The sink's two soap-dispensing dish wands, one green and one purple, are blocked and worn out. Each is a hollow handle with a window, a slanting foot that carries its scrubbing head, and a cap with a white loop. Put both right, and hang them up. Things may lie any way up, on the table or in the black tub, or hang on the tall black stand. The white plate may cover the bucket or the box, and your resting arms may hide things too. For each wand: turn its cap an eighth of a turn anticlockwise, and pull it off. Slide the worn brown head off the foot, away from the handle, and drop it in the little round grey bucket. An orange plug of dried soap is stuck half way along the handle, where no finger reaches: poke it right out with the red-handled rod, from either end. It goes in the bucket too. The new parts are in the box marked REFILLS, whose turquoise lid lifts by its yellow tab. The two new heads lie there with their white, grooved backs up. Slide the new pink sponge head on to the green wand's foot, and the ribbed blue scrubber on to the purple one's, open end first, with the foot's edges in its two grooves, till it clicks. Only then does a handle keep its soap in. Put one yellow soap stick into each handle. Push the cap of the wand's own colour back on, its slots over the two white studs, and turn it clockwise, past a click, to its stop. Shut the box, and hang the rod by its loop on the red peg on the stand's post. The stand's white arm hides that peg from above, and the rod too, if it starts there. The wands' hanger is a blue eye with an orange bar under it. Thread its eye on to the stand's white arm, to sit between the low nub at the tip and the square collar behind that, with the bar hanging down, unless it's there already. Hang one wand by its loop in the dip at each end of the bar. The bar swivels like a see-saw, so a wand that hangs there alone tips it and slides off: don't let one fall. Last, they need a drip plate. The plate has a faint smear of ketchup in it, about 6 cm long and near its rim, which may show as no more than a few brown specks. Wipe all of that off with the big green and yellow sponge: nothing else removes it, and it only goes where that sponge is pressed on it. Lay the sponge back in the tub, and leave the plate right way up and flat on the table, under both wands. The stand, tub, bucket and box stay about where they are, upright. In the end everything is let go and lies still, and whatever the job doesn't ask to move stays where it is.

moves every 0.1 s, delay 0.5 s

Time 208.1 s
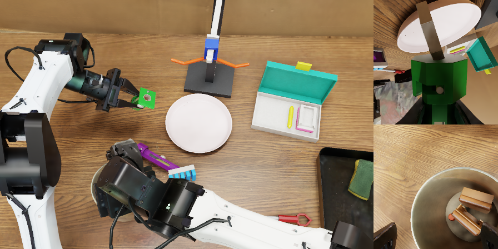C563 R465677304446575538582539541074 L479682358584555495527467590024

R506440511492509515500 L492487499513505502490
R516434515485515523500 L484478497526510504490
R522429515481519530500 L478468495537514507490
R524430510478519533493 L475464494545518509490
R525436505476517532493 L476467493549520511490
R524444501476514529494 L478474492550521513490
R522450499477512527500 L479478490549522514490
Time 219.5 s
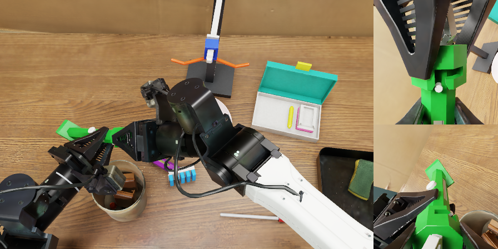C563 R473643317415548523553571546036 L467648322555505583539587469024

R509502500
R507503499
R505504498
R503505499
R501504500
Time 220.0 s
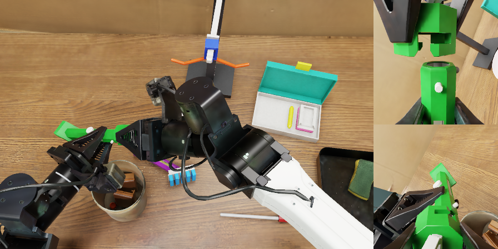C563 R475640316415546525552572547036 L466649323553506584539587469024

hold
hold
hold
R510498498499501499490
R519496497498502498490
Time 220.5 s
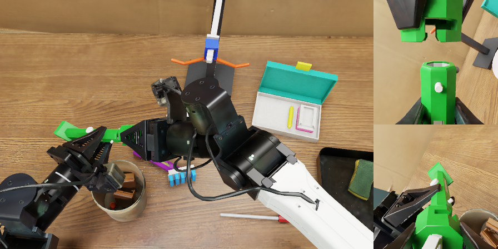C563 R477640316415546525552572546036 L466649323553506584539587469024

R530516503490510492490
R534537509483517487490
R539558514478524482490
R543568517476529479490
R548571517476532477490
R551573516476533475490
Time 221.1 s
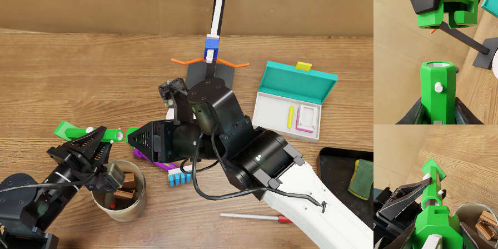C563 R481642315417550525556572541036 L466649323553506584539587469024

R554574513477533474490
R556573511478532473490
R560570507479532471490
R562569504479531469490
R558565502482528470490
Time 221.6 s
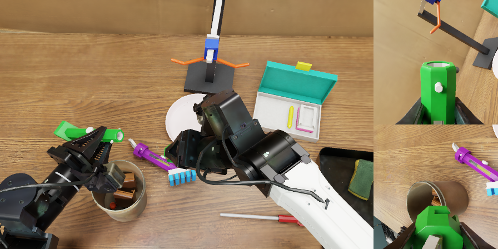C563 R499663316440576525579562500036 L466649323553506584539587469024

R553562501485525472490
R536552501491517480490
R522544502496510487490
R511533504500505492490
R508527504500503494490
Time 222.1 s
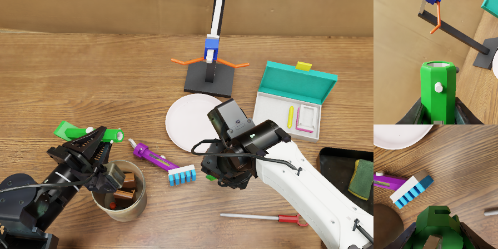C563 R521691316479597511585524452036 L466649323553505584540587469024

R507522503500502495490
R506521503500502495490
R506516502499502496490
R506512501499502496490
R506509502500502496490
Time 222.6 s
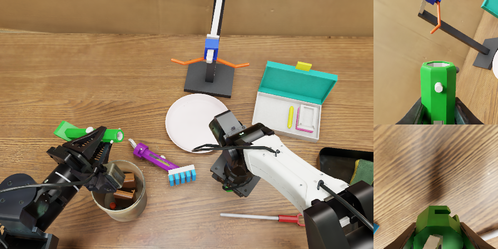C563 R531709315497600502578503438036 L466649323553505584540587469024

R505508502500501496490
R504507503500501496520
R504507503500501496520
R504506503500501497518
R502503503
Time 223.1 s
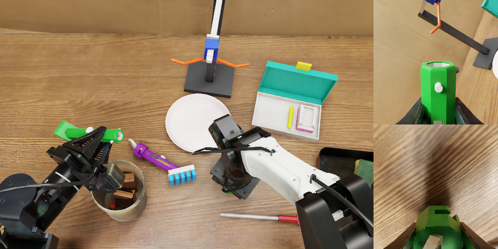C563 R531713315498600501578503437036 L466649323553505584540587469024

R501501502
hold
hold
hold
hold
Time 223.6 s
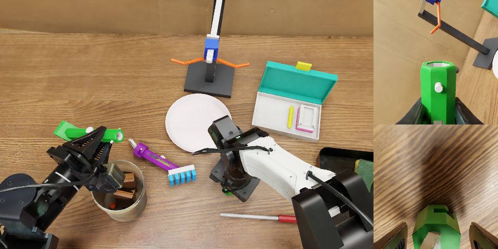C563 R532714315500600501577500437055 L466649323553505584540587469024

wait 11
R499488500
R499478500
R498462499
R497450499
R498439501504501502500
R500435500505504502500
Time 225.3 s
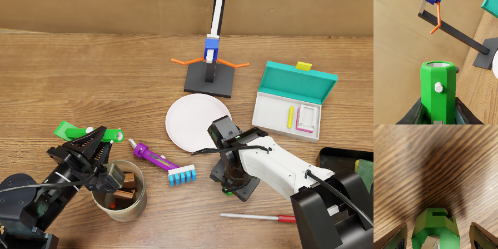C563 R533715316501600501577500436055 L466649323553505584540587469024

R515447489505519499500
R529459479505533496500
R541474471505545493496
R546486468506550490500
R549502462505553489500
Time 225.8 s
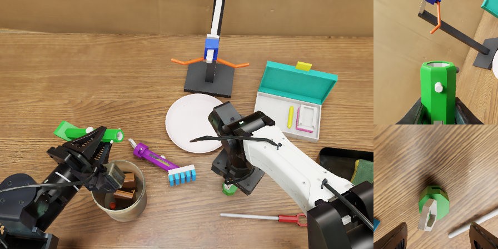C563 R533699315503600498577497436055 L466649323553505584540587469024

R550512460505554488500
R542528467504544490500
R535540475504534491500
R524541484502520494500
R519535486500511495500
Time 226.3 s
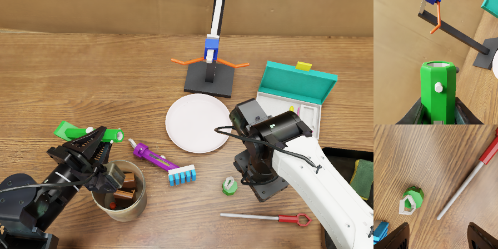C563 R544686307508600502542498409052 L466649323553505584540587469024

R512520490500505496500
R509510490499502497500
R507505492499501497500
R506504492
R506504491
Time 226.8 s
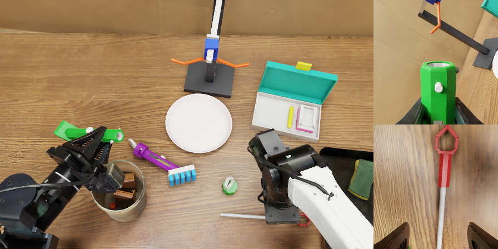C563 R557698298518598500497500400052 L466649323553505584540587469024

R506504491
R504503494
R503500497
R501500498
hold
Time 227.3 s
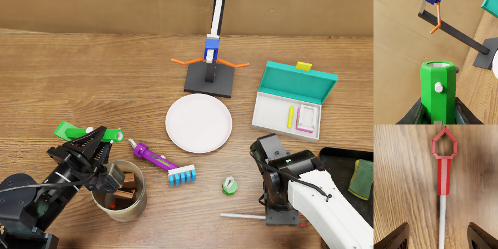C563 R558701298519598500494501400052 L466649323553505584540587469024

hold
hold
hold
R501506501
R503512501500500501500
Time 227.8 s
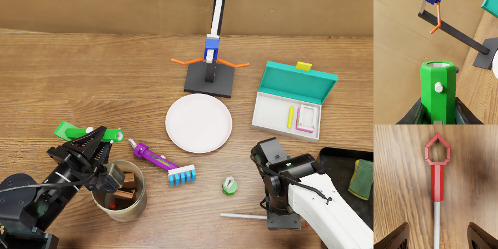C563 R560702296521598499494500400052 L466649323553505584540587469024

R504517501
R505519500499500501500
R505519500
R505519498497499501500
R504517498496499500500
R503515497496499500500
R501511498497499501500
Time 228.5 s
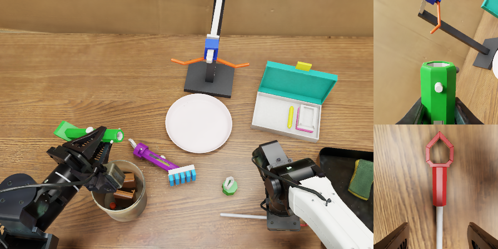C563 R560705297520598501492503400052 L466649323553505584540587469024

R502510497497499501500
R501510498497498501500
R501511498497498501500
R501512498497498500500
R501512497497499500500
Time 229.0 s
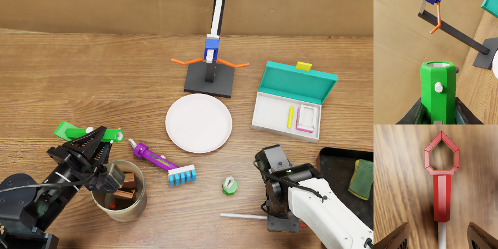C563 R562711297520598501491503400052 L466649323553505584540587469024

R501510497497499500500
R501507498497499500500
R501504498
R501504499
R501503499
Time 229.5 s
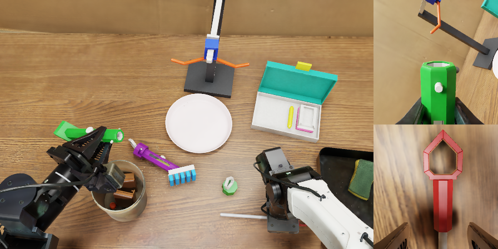C563 R562714297520598502492503400052 L466649323553505584540587469024

R501503499
R500502499
R499501500499499501460
R499501500500500501460
R499501500500500501469
